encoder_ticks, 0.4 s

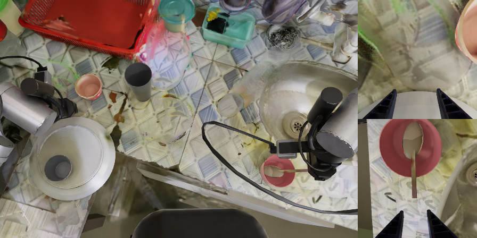R joints -57 -97 42 -123 -98 98 -127, 252 -370 132, -14 -11 -98, 98 -13 -12, 30. L joints -36 63 -20 -105 55 89 45, 438 333 39, 34 6 -94, 18 -98 0, 50. Camera 156 6 859, 30 -3 -95, -2 -100 3
1402,950,2526,644,937,3162,599,30,1641,2760,1823,859,2678,3062,2563,50

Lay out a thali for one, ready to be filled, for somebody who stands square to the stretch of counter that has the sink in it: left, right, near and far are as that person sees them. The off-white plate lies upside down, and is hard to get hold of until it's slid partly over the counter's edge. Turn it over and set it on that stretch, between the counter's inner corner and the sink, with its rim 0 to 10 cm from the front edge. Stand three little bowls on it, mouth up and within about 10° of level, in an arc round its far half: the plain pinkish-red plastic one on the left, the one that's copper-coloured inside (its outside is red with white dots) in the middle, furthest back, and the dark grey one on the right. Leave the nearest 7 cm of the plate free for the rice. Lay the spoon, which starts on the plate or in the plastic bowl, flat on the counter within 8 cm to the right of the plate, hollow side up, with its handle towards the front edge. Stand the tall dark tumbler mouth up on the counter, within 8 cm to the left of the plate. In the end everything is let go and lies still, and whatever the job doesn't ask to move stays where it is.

1404,945,2527,643,936,3161,596,30,1644,2757,1817,861,2671,3054,2563,50
